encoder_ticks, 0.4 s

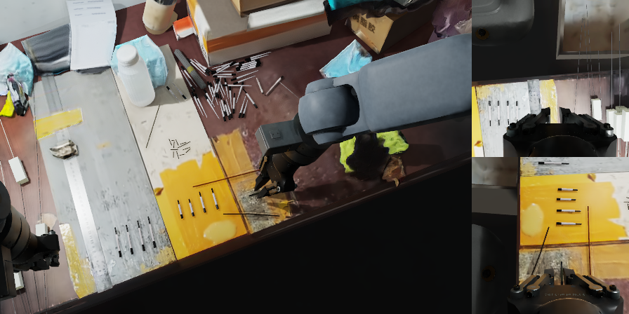R joints -140 -64 73 92 70 -21 -21, 450 -37 24, 1 35 -94, 100 -6 -1, 15. L joints 103 48 -40 -101 33 -44 16, 423 350 137, 0 0 -100, 9 100 0, 15. Camera 162 125 944, 38 -15 -92, -36 -93 0
452,1321,2882,3093,2849,1809,1805,15,3216,2595,1595,896,2420,1551,2233,15

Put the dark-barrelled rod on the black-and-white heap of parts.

452,1321,2879,3088,2846,1812,1802,16,3216,2595,1595,896,2420,1551,2233,16
